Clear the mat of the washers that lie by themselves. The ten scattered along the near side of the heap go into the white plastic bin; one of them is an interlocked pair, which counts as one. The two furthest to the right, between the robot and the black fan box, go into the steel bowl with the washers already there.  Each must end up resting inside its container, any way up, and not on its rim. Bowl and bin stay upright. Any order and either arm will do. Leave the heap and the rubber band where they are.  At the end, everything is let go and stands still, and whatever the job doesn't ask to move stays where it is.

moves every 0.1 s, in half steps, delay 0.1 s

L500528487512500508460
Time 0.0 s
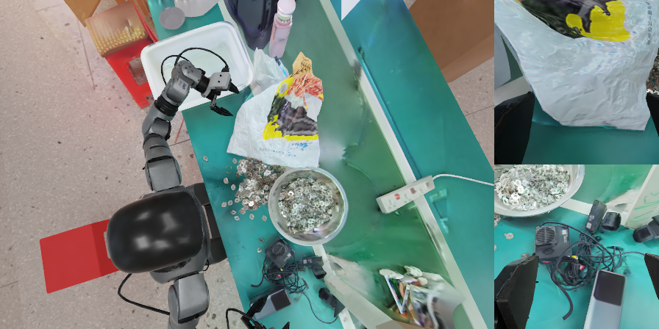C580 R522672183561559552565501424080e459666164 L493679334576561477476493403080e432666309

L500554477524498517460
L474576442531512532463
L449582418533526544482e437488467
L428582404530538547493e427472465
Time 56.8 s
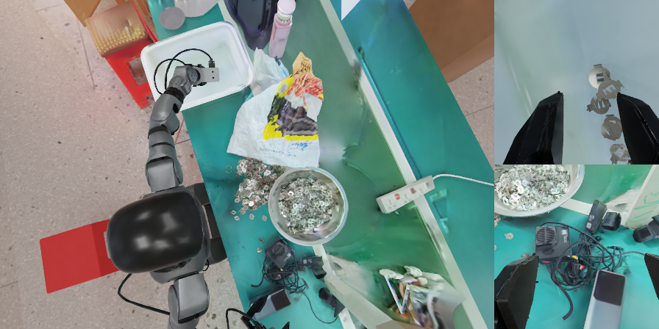C580 R522672183561559552565501424080e459666164 L460715383521584551503551414038e442661315

hold
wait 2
L519472500499508502491
L533446501496514505491
L565418489492524506495
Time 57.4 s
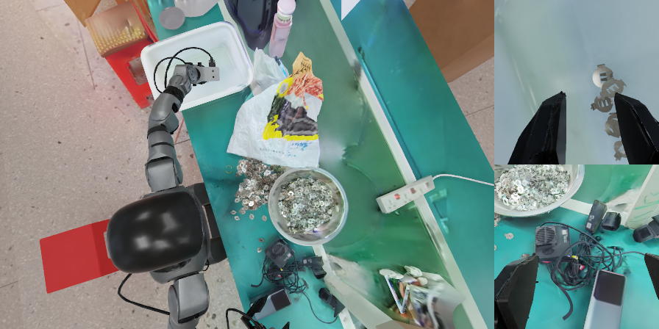C580 R522672183561559552565501424080e459666164 L461712383521584550500551414032e441659315

L585408475487530506500
L602408452485536507500
L604416435483538507500
L604436412481540506500
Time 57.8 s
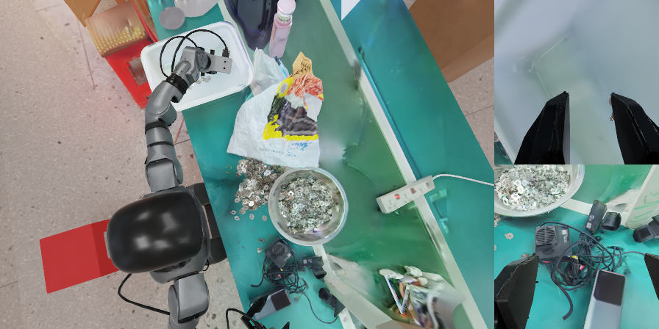C580 R522672183561559552565501424080e459666164 L476695379526588540481546413030e443650317

L603450397480542503500
L594470379477544505500
L588480368478544503500
L574490359479546505500
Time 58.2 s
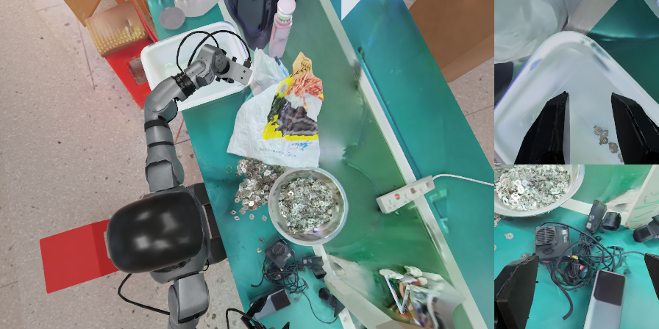C580 R522672183561559552565501424080e459666164 L494687361531593522457534417030e445645318

L567490354480548503500
L555492352482550504500
L546496349482550504500
L535506343482552504500
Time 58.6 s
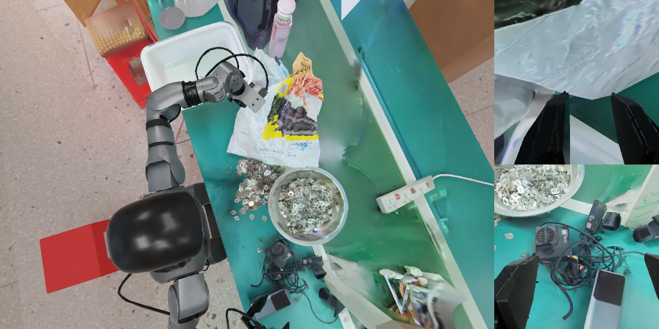C580 R522672183561559552565501424080e459666164 L505685335530595502432523430030e447645318

L527510342482552502500
L516516342485552501500
L512518343485554501500
L505526344487554502500
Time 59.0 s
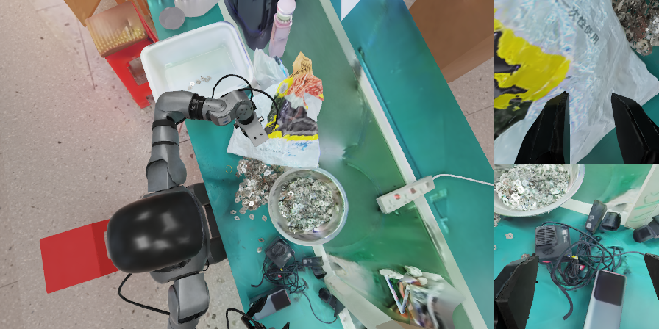C580 R522672183561559552565501424080e459666164 L509688307525595482413515454030e452649318

L499532349489554502500
L489542352490554505500
L484546356492554506500e573536475
L476552360495554507500e580532465
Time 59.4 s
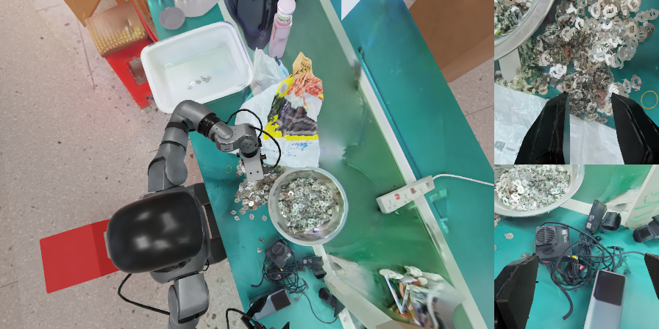C580 R522672183561559552565501424080e459666164 L508694279514593467402509484030e462657315

L467556361499556510500
L456562367505558510500
L455564378511558506500
L457566406516550502500
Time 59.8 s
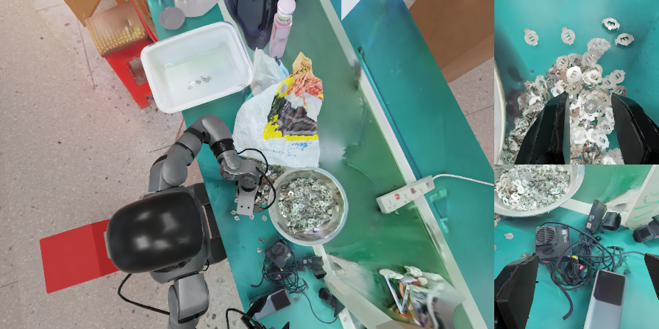C580 R522672183561559552565501424080e459666164 L501704254495593464402502520030e476663307

L460568428519544500500
L471556458518532498500
L480542472515524495500
L493520485508514494500
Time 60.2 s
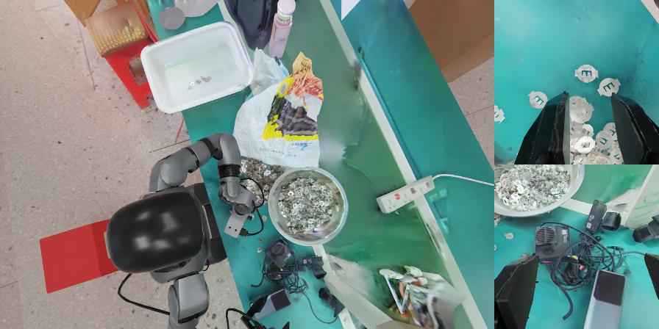C580 R522672183561559552565501424080e459666164 L493715243485596477410496543030e485668296

L502504488502508494500
L508496490500504494500
L508494488498504493500
L508492488498504495500
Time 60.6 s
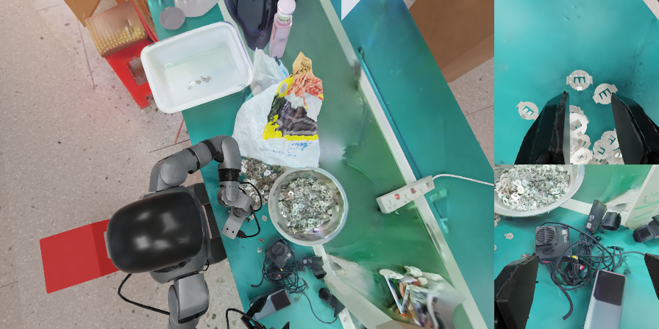C580 R522672183561559552565501424080e459666164 L492718243485597481411495545030e486669294

L507492486496504494500
L506494489497504497500
L505496493
L503496497
